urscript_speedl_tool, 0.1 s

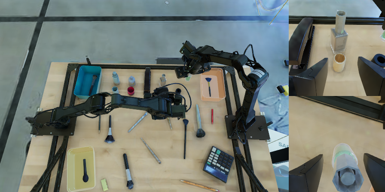R 255 991 584, -4 99 15, 97 0 26, 49. L 97 945 448, 11 55 83, 99 -6 -9, 36. Camera 1046, 0 91 41, 100 0 0

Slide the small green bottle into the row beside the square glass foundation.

speedl(in_tool([0.000, -0.001, 0.022, 0.00, 0.00, 0.00]), a=5) # right
rq_move(94) # right
speedl(in_tool([0.000, 0.000, 0.000, 0.00, 0.00, 0.00]), a=5) # left
rq_move(139) # left
